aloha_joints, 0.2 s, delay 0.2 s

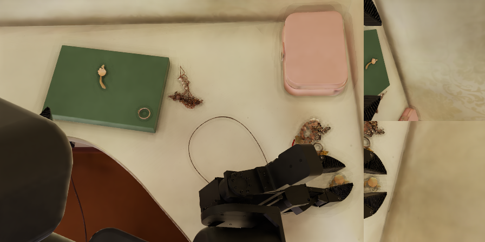R joints 17 -12 25 -110 -32 1 -78, 347 -287 25, 52 -67 -53, -79 -61 0, 29. L joints 73 13 6 -147 10 -4 -1, 257 225 190, 94 -15 -30, -15 -99 2, 105. Camera 68 -185 870, 31 22 -93, 38 -92 -9
[1.276, 0.222, 0.112, -2.570, 0.171, -0.062, -0.014, 1.00, 0.304, -0.209, 0.431, -1.919, -0.563, 0.016, -1.364, 0.28]

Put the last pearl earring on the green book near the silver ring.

[1.276, 0.222, 0.112, -2.570, 0.171, -0.062, -0.014, 1.00, 0.291, -0.215, 0.442, -1.882, -0.569, -0.011, -1.355, 0.28]
